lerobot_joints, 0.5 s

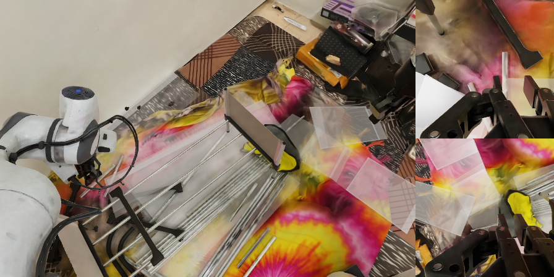R joints 14 -38 -30 -134 -18 100 -8, 346 -467 381, -1 -1 -100, 1 100 -1, 16. L joints -7 41 -6 -88 26 112 40, 644 245 83, -16 38 -91, 92 40 0, 32. Camera 242 11 890, 40 -20 -90, -44 -90 0
{"right_j1.pos": 14.2, "right_j2.pos": -37.8, "right_j3.pos": -30.4, "right_j4.pos": -134.0, "right_j5.pos": -18.2, "right_j6.pos": 99.5, "right_j7.pos": -8.0, "right_grip.pos": 18, "left_j1.pos": -7.1, "left_j2.pos": 41.0, "left_j3.pos": -6.3, "left_j4.pos": -87.6, "left_j5.pos": 25.7, "left_j6.pos": 111.9, "left_j7.pos": 39.5, "left_grip.pos": 36}

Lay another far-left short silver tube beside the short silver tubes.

{"right_j1.pos": 14.2, "right_j2.pos": -37.8, "right_j3.pos": -30.4, "right_j4.pos": -134.0, "right_j5.pos": -18.2, "right_j6.pos": 99.5, "right_j7.pos": -8.0, "right_grip.pos": 18, "left_j1.pos": -6.5, "left_j2.pos": 41.4, "left_j3.pos": -6.7, "left_j4.pos": -87.4, "left_j5.pos": 25.2, "left_j6.pos": 113.2, "left_j7.pos": 41.5, "left_grip.pos": 36}
